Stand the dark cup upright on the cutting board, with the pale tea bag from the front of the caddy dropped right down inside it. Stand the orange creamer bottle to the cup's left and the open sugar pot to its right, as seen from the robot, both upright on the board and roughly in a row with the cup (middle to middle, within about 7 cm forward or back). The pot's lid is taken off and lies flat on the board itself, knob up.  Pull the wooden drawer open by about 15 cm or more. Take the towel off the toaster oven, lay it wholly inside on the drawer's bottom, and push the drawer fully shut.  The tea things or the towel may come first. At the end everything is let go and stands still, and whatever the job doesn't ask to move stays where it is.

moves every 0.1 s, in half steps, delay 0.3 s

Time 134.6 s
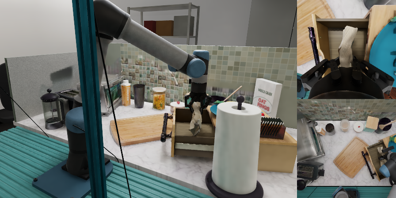C518 R562597495500600500599500486031

R500532500
R500532500
R500528500
R500518500500500500533
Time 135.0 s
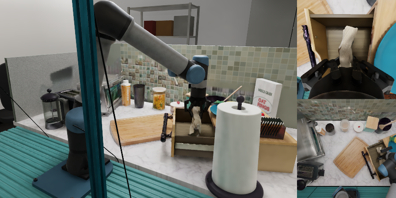C518 R562603495500600500599500486031

R502508500500500500533
R500502500500500500531
R500500500500500500519
R502500500500500500507
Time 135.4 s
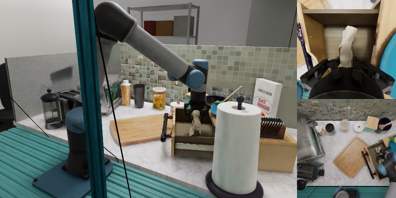C518 R562608495500600500599500486039

hold
hold
hold
hold
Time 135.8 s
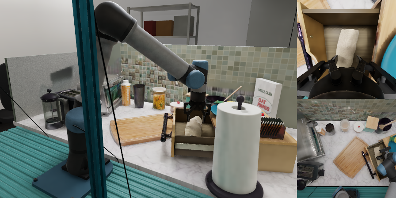C518 R562608495500600500599500486064

hold
hold
hold
R502450500
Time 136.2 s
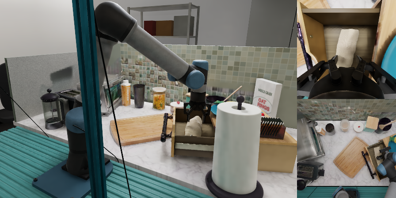C518 R562608495500600500599500486064

R500402500
R475374500498500486460
R448384499497500472460
R456428499498500476460
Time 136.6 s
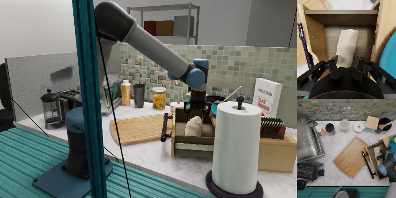C518 R562604495499600500599501486064

R479470499499500490460
R498500500500500500468
R496500501500500500481
R496500501500500500494
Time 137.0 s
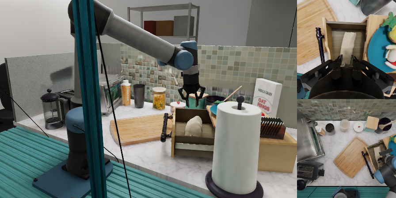C518 R556586495512599499598488486026

R497500503
hold
hold
hold
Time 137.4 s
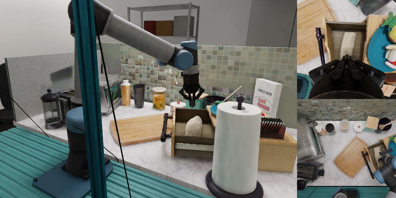C518 R556586495512599499598488486002

hold
R488506501
R455520503500500498499
R413538506499500494499
R373552506498500492499
R352562501498500490499
R343566493498500492499
R354564488500500492499
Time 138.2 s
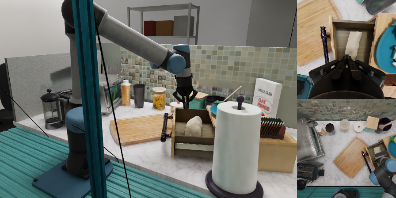C518 R545590496514599498598486486002

R381554485500500494499
R422536487
R465516492
R491504498
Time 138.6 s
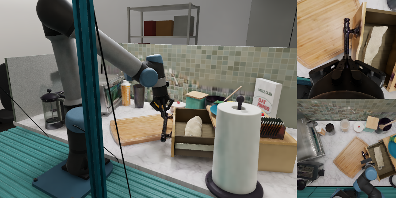C518 R518602495519598497597481486002

hold
hold
hold
R506512499
